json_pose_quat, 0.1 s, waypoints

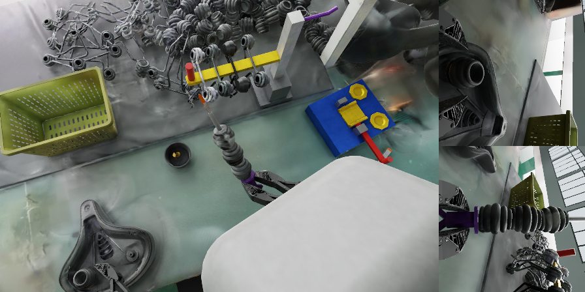R 254 -52 153, 66 67 -35, 61 -74 -27, 23. L 148 415 83, 66 60 -45, 63 -77 -10, 69. Camera 152 58 894, 27 -9 -96, -30 -95 0
{"right": {"position": [0.254, -0.052, 0.153], "rotation": [0.296, -0.795, -0.203, -0.489], "gripper": 0.023}, "left": {"position": [0.148, 0.415, 0.083], "rotation": [0.214, -0.812, -0.259, -0.478], "gripper": 0.069}}

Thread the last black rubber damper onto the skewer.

{"right": {"rotation": [0.300, -0.795, -0.201, -0.488], "gripper": 0.000}, "left": {"position": [0.154, 0.422, 0.079], "rotation": [0.215, -0.811, -0.259, -0.479], "gripper": 0.070}}
